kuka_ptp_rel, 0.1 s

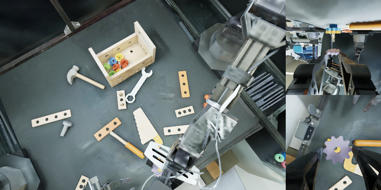R joints 26 18 4 -1 39 2, -226 3 109, -19 41 -89, 91 42 0, 54. L joints -53 23 54 -49 -72 10, -216 110 79, -12 -98 -17, 99 -12 0, 22. Camera -120 -7 713, 20 -12 -97, -55 -84 -1

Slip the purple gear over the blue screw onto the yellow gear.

R: PTP_REL {A1 0.05, A2 0.14, A3 0.22, A4 -0.04, A5 -0.36, A6 0.08}
R: GRIP(38.4)
L: GRIP(22.7)
